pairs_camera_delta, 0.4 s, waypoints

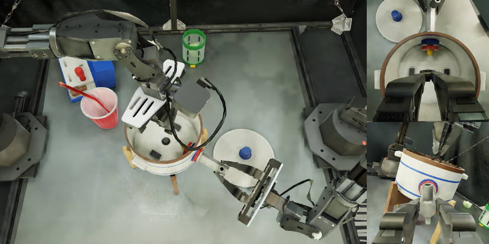R 85 104 641, -85 -47 24, 50 -86 7, 22. L -29 0 603, 29 58 77, -51 77 -39, 6. Camera 778, 0 -44 -90

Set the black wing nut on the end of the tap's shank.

R: rotation rx=+0.1 ry=+0.0 rz=-0.1 grip=-22 | L: position x=+4 y=+21 z=+26 rotation rx=+0.0 ry=+1.0 rz=+0.5 grip=-6
